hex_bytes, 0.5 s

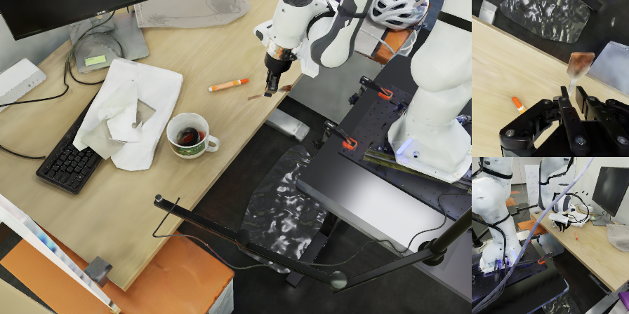R 97 1077 859, -14 99 -2, -13 -3 -99, 19. Camera 1183, 0 86 51, 100 0 0

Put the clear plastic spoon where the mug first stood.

7C04F88687BB71281EFF5
